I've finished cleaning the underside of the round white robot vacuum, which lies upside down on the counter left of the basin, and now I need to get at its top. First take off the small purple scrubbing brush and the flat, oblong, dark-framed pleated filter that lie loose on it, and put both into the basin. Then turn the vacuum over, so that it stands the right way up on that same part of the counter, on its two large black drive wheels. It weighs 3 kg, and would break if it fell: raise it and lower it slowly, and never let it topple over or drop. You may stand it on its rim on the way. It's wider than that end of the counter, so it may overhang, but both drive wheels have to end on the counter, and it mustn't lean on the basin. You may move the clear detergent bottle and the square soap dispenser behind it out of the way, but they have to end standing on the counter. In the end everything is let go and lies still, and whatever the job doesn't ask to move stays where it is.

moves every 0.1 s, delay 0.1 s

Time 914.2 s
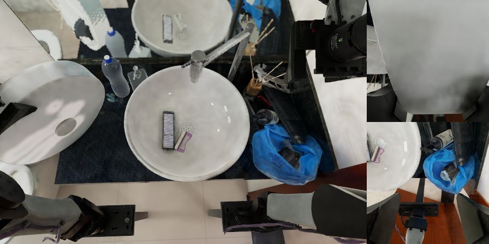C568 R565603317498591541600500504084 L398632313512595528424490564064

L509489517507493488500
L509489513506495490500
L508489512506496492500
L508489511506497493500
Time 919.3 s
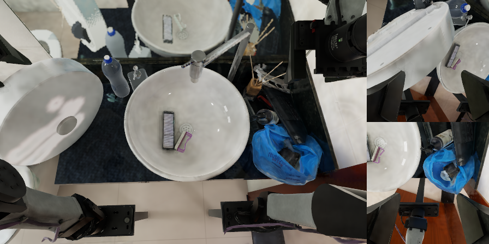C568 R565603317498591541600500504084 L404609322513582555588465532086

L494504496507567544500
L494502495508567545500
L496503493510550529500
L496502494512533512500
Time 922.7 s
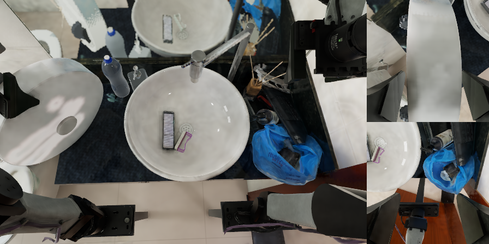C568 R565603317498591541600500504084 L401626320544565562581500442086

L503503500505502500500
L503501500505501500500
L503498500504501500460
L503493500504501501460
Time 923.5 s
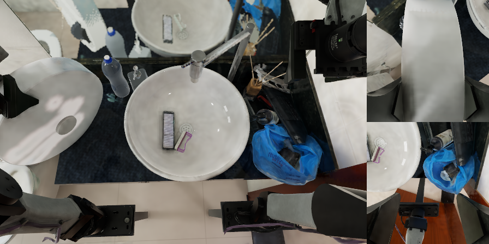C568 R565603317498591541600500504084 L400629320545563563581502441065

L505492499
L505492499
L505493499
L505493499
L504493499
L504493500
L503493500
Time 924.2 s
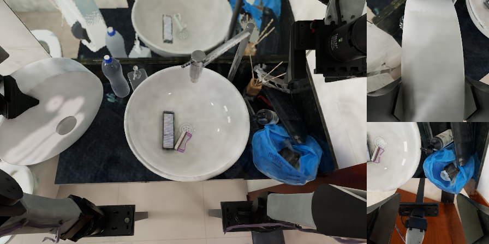C568 R565603317498591541600500504084 L400629320545563563580503440065

L503493500
L503493500
L503493500
L503493501
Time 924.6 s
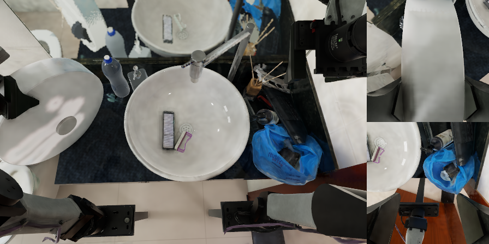C568 R565603317498591541600500504084 L400629320545563563580503440065

L503494501
L502494501
L502494501
L502494501
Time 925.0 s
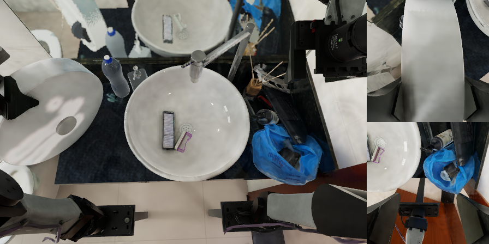C568 R565603317498591541600500504084 L400629319544564563580503440065

L503494502
L503494502
L502494502
L502494501
L502494501
L502495502
L497494506501498497490
L492494510499497495490
L487494514498496493490
L482494519497495491490
L477495524499494490490
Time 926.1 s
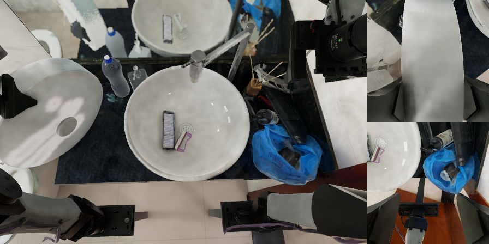C568 R565603317498591541600500504084 L399628319544566561582499443064

L474496525500493491490
L472497524500492490490
L470498524500491490490
L468499523501489489490
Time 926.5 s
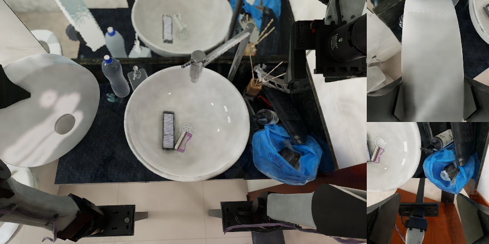C568 R565603317498591541600500504084 L394628324545566560585489449064

L467500522501488489490
L464501520501486488490
L462502520501484488490
L460504517502483487490
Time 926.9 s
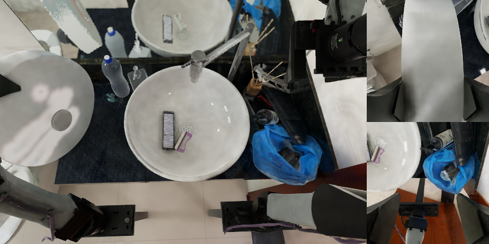C568 R565603317498591541600500504084 L386628327543565563590479461064

L460505515503482488490
L458506512503482487490
L457507511504482487490
L457509510504484487490
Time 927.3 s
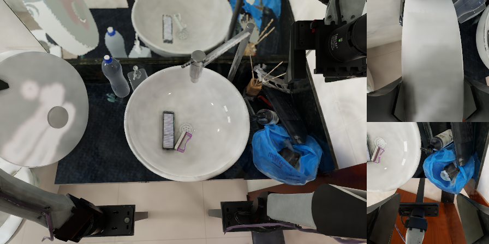C568 R565603317498591541600500504084 L377630327537563568592468479064

L458510509505485487490
L460511507506486488490
L461512505506487488490
L462513503507488488490
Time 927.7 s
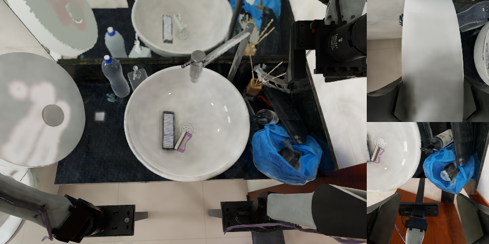C568 R565603317498591541600500504084 L367633324532561572590456497064

L462514502507488487490
L465515499508489488490
L467516499508490488490
L470517499509491488490
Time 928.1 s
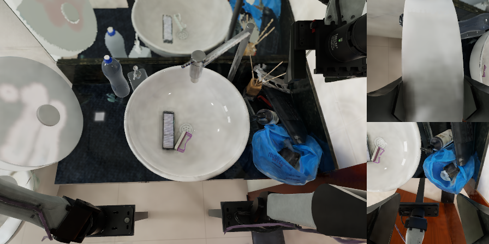C568 R565603317498591541600500504084 L359636320529558576584446509064

L471519500509492488490
L474519502509495488490
L477520504509496488490
L481521505509498488490
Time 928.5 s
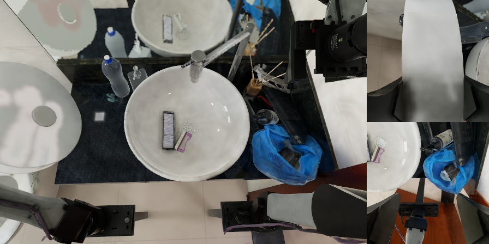C568 R565603317498591541600500504084 L353640318528554579578439514064

L486521504509499488490
L489522503509500488490
L493524502508500487490
L497525502508501487490
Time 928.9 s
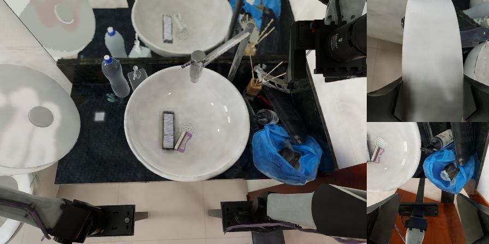C568 R565603317498591541600500504084 L347643317529550582573434515064

L501526503507501486490
L504528503507502485490
L507530503506502484490
L510531503505502483490
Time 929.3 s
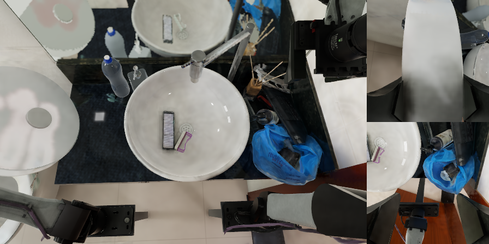C568 R565603317498591541600500504084 L345645315529546584571431513064

L515533503504502482490
L520535504503502481490
L524537503502503480490
L528540503502503479490
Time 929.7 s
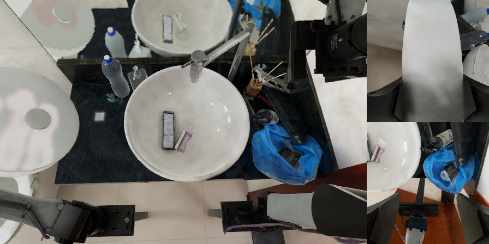C568 R565603317498591541600500504084 L344647315530542586570429510064

L531541503501502478490
L535542502500502478490
L537539501499503480490
L537531501499503483490
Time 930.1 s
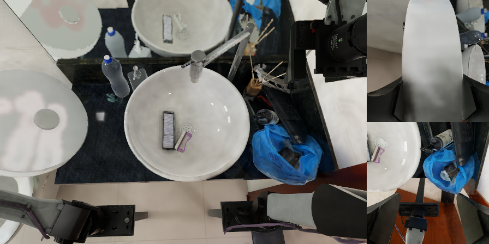C568 R565603317498591541600500504084 L349653314534537587561422509064

L535523502500503487490
L536518502501503490490
L537512501501502492490
L539511500501502493490
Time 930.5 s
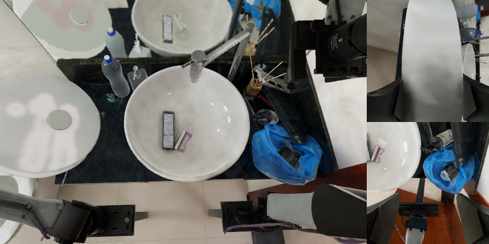C568 R565603317498591541600500504084 L355659313537533587554416509064

L541514500500502491490
L543517499500501490490
L544517499500501490490
L545518498499500489490
